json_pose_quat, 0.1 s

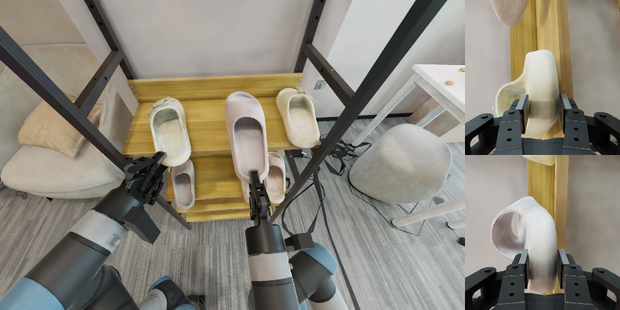R 340 -47 873, 100 3 4, 4 0 -100, 25. L 394 177 893, 90 -39 -18, -18 3 -98, 29. Camera 160 16 1246, 57 -4 -82, -7 -100 0
{"right": {"position": [0.340, -0.047, 0.873], "rotation": [0.517, -0.495, 0.484, -0.504], "gripper": 0.025}, "left": {"position": [0.394, 0.177, 0.893], "rotation": [0.340, -0.438, 0.632, -0.542], "gripper": 0.029}}

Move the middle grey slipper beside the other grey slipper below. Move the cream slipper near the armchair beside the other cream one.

{"right": {"position": [0.290, -0.034, 0.839], "rotation": [0.576, -0.431, 0.419, -0.553], "gripper": 0.000}, "left": {"position": [0.394, 0.177, 0.894], "rotation": [0.339, -0.438, 0.632, -0.542], "gripper": 0.000}}
